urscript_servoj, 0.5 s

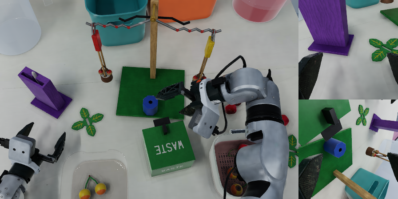R joints -77 -46 38 67 4 -91 76, 337 -108 143, 14 72 -68, 14 66 74, 82. L joints -3 24 12 -9 -15 15 -27, 332 204 56, 91 -33 -23, -36 -93 -9, 82. Camera 80 -32 682, 45 -4 -89, -9 -100 0
servoj([-1.3404, -0.8090, 0.6598, 1.1769, 0.0781, -1.5944, 1.3255]) # right
rq_move(0) # right
servoj([-0.0491, 0.4270, 0.2019, -0.1518, -0.2586, 0.2544, -0.4731]) # left
rq_move(0) # left

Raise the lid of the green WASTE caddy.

servoj([-1.2198, -0.7642, 0.3565, 1.1220, -0.2074, -1.5999, 1.2320]) # right
